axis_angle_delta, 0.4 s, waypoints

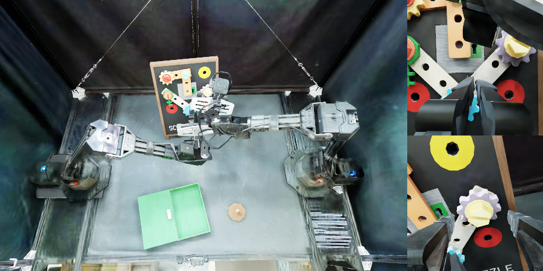R 254 -47 229, 89 10 -44, -3 -96 -26, 59. L 223 7 191, 99 12 -8, 12 -99 -4, 0. Camera -286 -20 962, 44 -1 -90, -1 -100 0

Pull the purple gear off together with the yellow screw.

right position: 0.6 -0.1 -0.9; rotation: -0.86 -0.04 0.50 2.5
left position: 0.0 0.0 0.0
